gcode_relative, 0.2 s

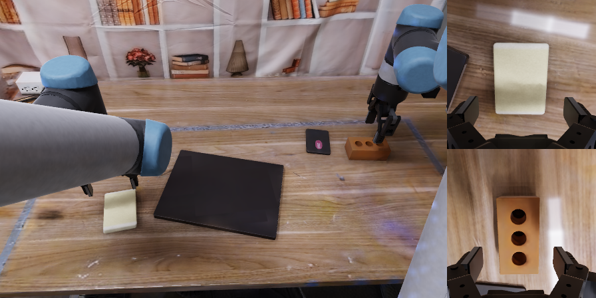R 640 -350 90, 0 -1 -100, -100 9 0, 68. L 484 284 84, 1 0 -100, -17 99 0, 85. Camera 28 64 646, 71 -3 -71, -5 -100 0

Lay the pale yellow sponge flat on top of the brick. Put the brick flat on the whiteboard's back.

T1 G91 G1 X1.1 Y-1.9 Z-32.3 A0.0 B0.0 C0.3 S68.3
T2 G91 G1 X-5.0 Y-1.0 Z-34.8 A0.0 B0.0 C0.0 S85.0
